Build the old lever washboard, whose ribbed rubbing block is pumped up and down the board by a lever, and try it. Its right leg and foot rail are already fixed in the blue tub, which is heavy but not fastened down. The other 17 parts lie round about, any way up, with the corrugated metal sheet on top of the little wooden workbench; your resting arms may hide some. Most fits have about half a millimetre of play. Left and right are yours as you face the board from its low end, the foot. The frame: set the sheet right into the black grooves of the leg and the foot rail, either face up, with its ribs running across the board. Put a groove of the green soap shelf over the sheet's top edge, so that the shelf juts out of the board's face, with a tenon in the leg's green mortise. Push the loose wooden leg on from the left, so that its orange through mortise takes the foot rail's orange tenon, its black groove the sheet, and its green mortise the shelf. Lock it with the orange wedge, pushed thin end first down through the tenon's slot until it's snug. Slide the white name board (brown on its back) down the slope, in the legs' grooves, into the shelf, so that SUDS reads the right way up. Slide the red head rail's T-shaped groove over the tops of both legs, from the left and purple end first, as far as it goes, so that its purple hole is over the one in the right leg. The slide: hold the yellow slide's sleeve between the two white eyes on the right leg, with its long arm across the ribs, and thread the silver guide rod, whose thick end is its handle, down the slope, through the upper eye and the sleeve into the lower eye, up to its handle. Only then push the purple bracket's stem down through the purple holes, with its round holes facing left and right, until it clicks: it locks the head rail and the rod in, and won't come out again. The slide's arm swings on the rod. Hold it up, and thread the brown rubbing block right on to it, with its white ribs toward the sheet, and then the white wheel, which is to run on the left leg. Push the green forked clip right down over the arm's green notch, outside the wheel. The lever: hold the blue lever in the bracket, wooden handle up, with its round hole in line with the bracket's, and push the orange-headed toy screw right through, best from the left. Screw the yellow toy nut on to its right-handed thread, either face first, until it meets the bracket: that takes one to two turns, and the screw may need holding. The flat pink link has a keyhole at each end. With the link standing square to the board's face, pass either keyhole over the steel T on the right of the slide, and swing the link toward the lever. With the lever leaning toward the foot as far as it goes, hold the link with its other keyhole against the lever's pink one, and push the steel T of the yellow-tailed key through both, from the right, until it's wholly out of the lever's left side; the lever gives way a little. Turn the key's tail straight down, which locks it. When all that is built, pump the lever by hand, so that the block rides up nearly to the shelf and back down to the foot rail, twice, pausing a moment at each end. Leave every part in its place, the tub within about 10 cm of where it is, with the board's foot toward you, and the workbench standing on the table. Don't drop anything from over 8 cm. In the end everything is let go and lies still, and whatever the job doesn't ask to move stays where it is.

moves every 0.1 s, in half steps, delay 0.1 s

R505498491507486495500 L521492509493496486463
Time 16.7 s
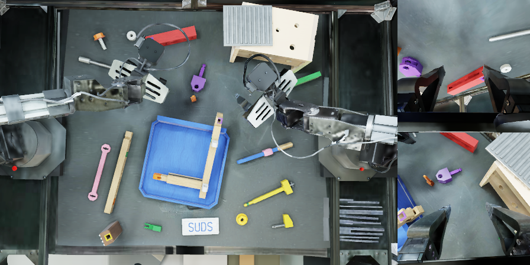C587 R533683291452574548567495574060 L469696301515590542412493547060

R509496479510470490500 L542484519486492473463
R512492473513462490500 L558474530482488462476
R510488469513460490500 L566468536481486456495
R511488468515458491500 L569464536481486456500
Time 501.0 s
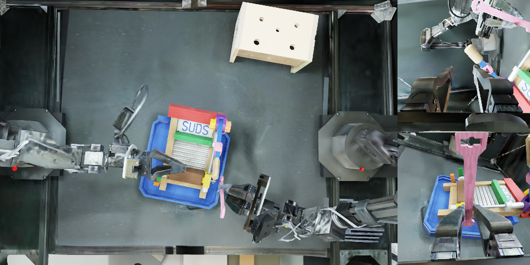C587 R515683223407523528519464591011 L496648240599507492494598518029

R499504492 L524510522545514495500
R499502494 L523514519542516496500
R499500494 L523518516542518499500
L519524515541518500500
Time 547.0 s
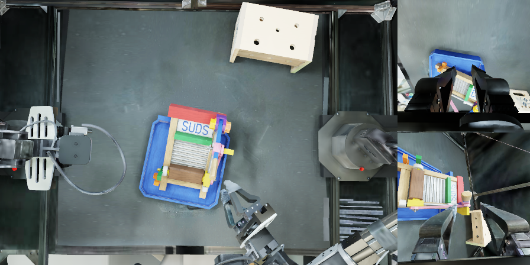C587 R515651230441540570512419557040 L436654250525597499500500600022

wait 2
R490508512
R481514523
R476516529
R477514528
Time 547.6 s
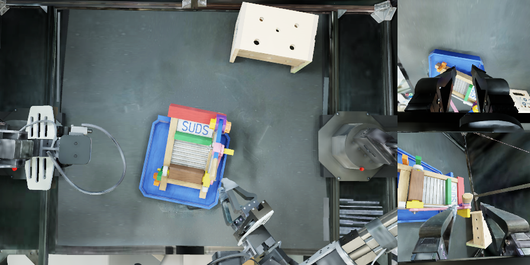C587 R513653232441540570512419557040 L436654250525597500500500600022

R481510523
R486510517
R489508514
R489508514
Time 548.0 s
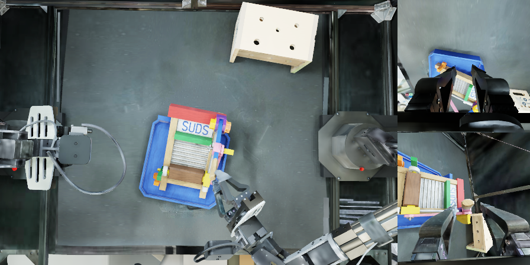C587 R510654235441540570512419557040 L436654250525597500500500600022

R490508515
R489508517
R494506511
R496504507
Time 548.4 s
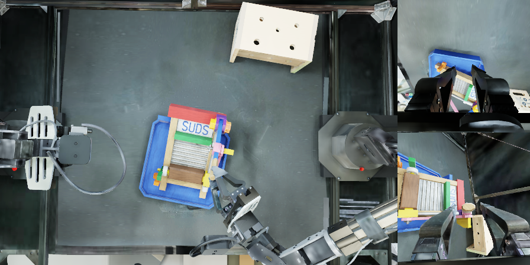C587 R509655237441540570512419557040 L436654250525597500500500600022

R499502504
hold
hold
hold
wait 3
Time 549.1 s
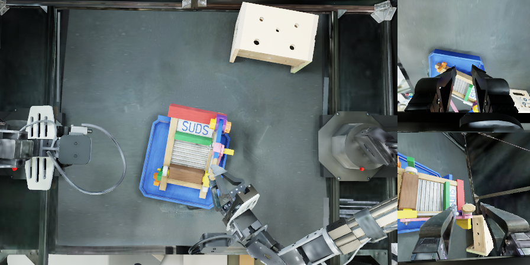C587 R509656238441540570512419557040 L436654250525597500500500600022

R500500500500500497461
R500500500500500497461
R500500500498500499475
R500498500500500500480
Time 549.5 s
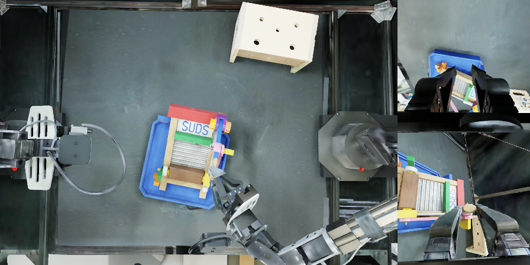C587 R509656238441541570511418557022 L436654250525597500500500600022

R500498500500500500480
R500498500500500500480
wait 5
R501486511485500503490
R505474522469500506490
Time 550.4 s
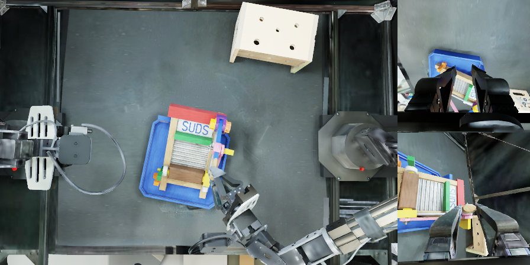C587 R509656238441542569510419558022 L436654250525597500500500600022

R508462535457500509490
R510460539456500510490
R510464539456500510490
R511468540457500509490
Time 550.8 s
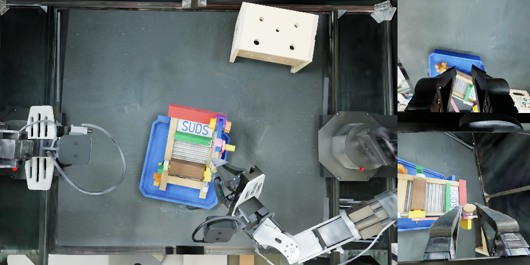C587 R509650243439555556514437577022 L436654250525597500500500600022

R511472540457500509490
R511474543457500509490
R512478546456500510490
R512480546457500511490
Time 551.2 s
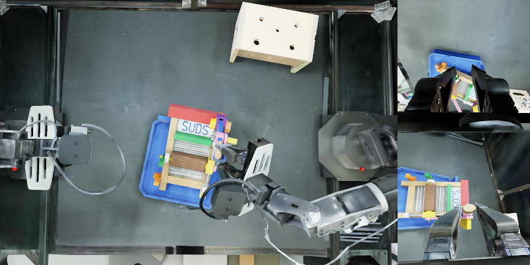C587 R511645251436565541517460590022 L436654250525597500500500600022

R512486546457500511490
R512490546457500509490
R510492544460500508490
R510494539465502508490
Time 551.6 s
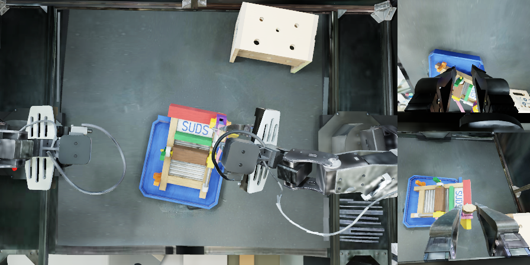C587 R513642258432570523518485597022 L436654250525597500500500600022

R507498532471502507490
R505500519481500505490
R505500517483500505490
R504502514486500504490
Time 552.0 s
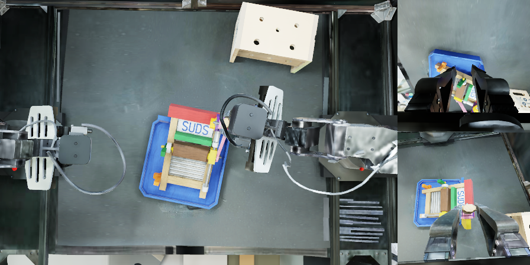C587 R513642263430570514518499598022 L436654250525597500500500600022

R505502517485502503490
R503502518485500503490
R503500518485500503490
R505502517486500504490
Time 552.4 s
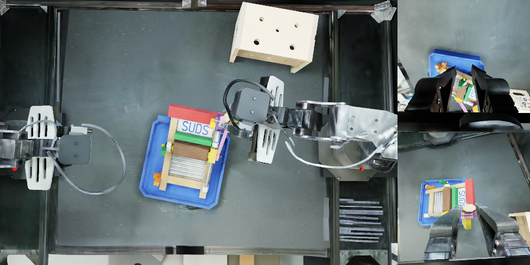C587 R514642266429570508518508598021 L436654250525597500500500600022

R502500510492502504490
R501502506
hold
hold
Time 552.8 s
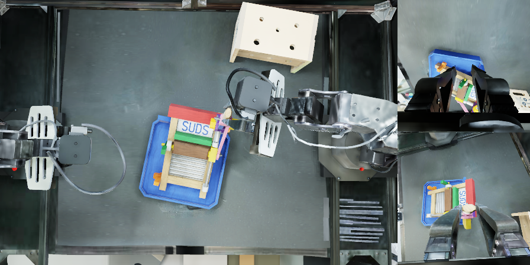C587 R514642267429570506519511598021 L436654250525597500500500600022

hold
hold
hold
hold
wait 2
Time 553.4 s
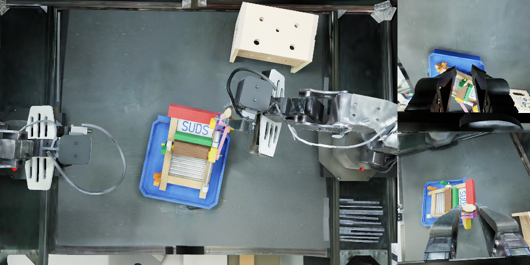C587 R514642267428570506519512597021 L436654250525597500500500600022

R497500485515500497490
R494500467531500494490
R491502454543496491490
R489504450547494490490
R488508449549496488490
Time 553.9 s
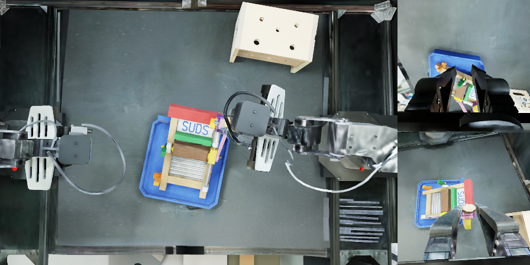C587 R513642261430569519520493598022 L436654250525597500500500600022

R486512450549498488490
R488516451549500488490
R490518453547500490490
R490520456544500490490
